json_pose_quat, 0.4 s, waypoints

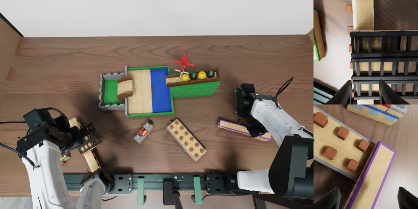R 218 -374 82, -16 -61 -78, -93 -18 32, 57. L 158 362 132, 14 10 -99, 52 -86 -1, 29. Camera 60 37 806, 34 2 -94, 0 -100 -2
{"right": {"position": [0.218, -0.374, 0.082], "rotation": [0.308, 0.757, -0.562, 0.126], "gripper": 0.057}, "left": {"position": [0.158, 0.362, 0.132], "rotation": [0.029, -0.960, -0.268, -0.079], "gripper": 0.029}}

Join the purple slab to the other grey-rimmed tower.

{"right": {"position": [0.233, -0.358, 0.100], "rotation": [0.298, 0.858, -0.409, 0.085], "gripper": 0.058}, "left": {"position": [0.157, 0.362, 0.132], "gripper": 0.028}}
